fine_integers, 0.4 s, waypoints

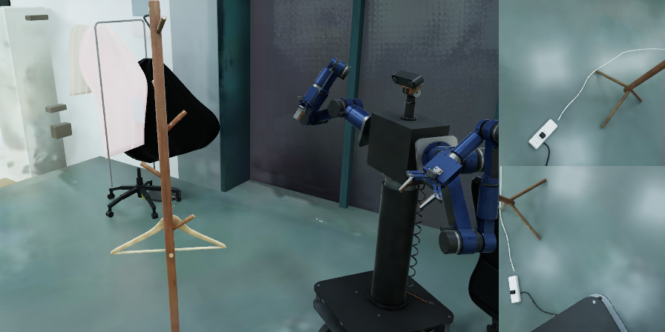R 248 -502 1165, 57 1 -82, -51 -78 -36, 75. L 322 522 1164, 78 0 -62, 30 -88 37, 75. Base. Camera 1245 1673 1783, -31 -89 -34, -95 33 0
24760,-50209,116498,-26639,9234,-8263,7492,32158,52230,116436,25741,6528,12432,7538,0,0,0

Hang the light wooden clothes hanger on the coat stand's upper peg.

24760,-50209,116498,-26639,9234,-8263,7492,32158,52230,116436,25741,6528,12432,7538,977,-105,-210
